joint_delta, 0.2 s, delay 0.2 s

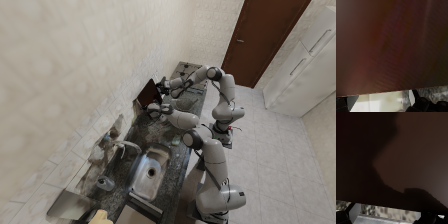R joints -65 46 45 -116 -18 198 -117, 735 -541 173, 83 4 -56, 56 2 83, 83. L joints -62 55 36 -78 48 168 -3, 732 -202 170, 83 -7 -55, -55 1 -83, 80. Camera 232 484 1150, 21 -60 -77, -94 -34 1

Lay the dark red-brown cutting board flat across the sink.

R498490518474495504508499 L492494495507502514498501
